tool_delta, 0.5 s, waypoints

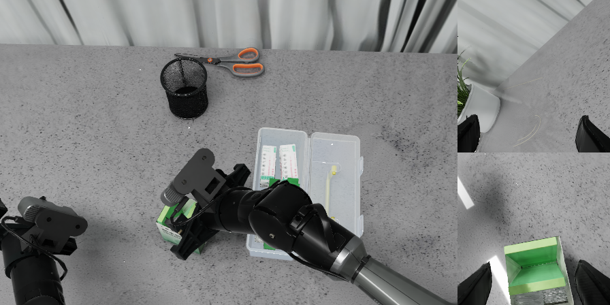R -85 718 267, -62 71 33, 55 10 83, 63. L -334 670 264, -40 23 89, 57 82 5, 74. Camera 859, -2 89 45, 100 2 0

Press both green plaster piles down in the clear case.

R476536477475487542493 L500500500500500500501
